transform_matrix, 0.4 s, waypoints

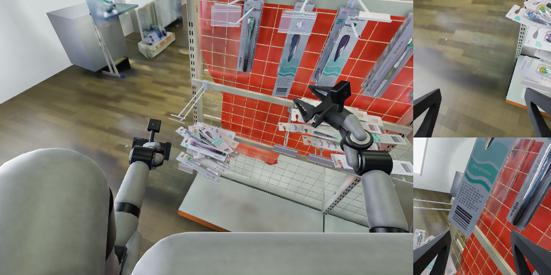R 580 -229 955, 81 58 10, 51 -78 36, 61. L 598 272 695, 75 12 -66, -3 -98 -21, 89. Base. Camera 62 60 1305, 69 0 -72, 1 -100 0
right matrix: -0.288 0.514 0.808 0.580 0.244 -0.776 0.581 -0.229 0.926 0.365 0.098 0.955; gripper: 0.061
left matrix: 0.665 -0.028 0.746 0.598 -0.173 -0.978 0.118 0.272 0.727 -0.208 -0.655 0.695; gripper: 0.089
base: 0.000 0.000 0.000

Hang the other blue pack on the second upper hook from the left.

right matrix: 0.023 0.757 0.653 0.571 0.421 -0.600 0.680 -0.258 0.907 0.260 -0.332 0.905; gripper: 0.063
left matrix: 0.665 -0.028 0.746 0.598 -0.173 -0.978 0.117 0.272 0.726 -0.207 -0.656 0.695
